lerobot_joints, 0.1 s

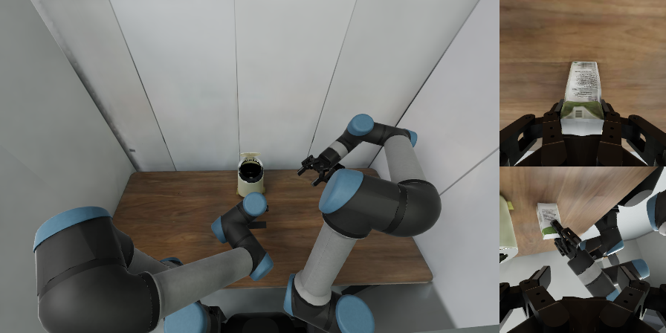R joints -205 -68 80 -38 -61 31, 461 -181 235, -51 77 -38, -86 -43 28, 80. L joints -236 -98 137 -143 -69 125, 406 42 80, 42 1 -91, -2 100 1, 39. Camera -63 73 926, 65 -3 -76, -3 -100 1
{"right_j1.pos": -204.5, "right_j2.pos": -68.0, "right_j3.pos": 80.4, "right_j4.pos": -38.3, "right_j5.pos": -60.8, "right_j6.pos": 31.2, "right_grip.pos": 94, "left_j1.pos": -236.4, "left_j2.pos": -97.5, "left_j3.pos": 137.0, "left_j4.pos": -143.2, "left_j5.pos": -69.1, "left_j6.pos": 125.2, "left_grip.pos": 46}

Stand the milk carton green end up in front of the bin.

{"right_j1.pos": -204.6, "right_j2.pos": -68.0, "right_j3.pos": 80.4, "right_j4.pos": -38.3, "right_j5.pos": -60.9, "right_j6.pos": 31.2, "right_grip.pos": 95, "left_j1.pos": -236.5, "left_j2.pos": -97.5, "left_j3.pos": 136.9, "left_j4.pos": -143.1, "left_j5.pos": -69.1, "left_j6.pos": 125.1, "left_grip.pos": 68}
